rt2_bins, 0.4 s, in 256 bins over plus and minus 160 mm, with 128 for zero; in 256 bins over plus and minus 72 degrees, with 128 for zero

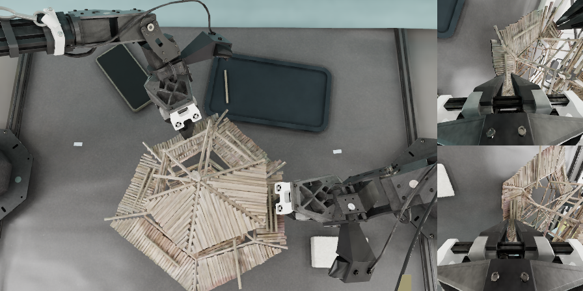R -58 -127 138, -3 59 -81, -3 81 59, 10. L 71 42 138, -54 -30 -79, -70 -37 61, 12. Camera -149 -18 803, 28 0 -96, 3 -100 0

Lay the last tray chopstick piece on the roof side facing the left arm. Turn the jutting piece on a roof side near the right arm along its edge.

0 114 113 153 128 128 128 218 150 125 143 139 124 140 214
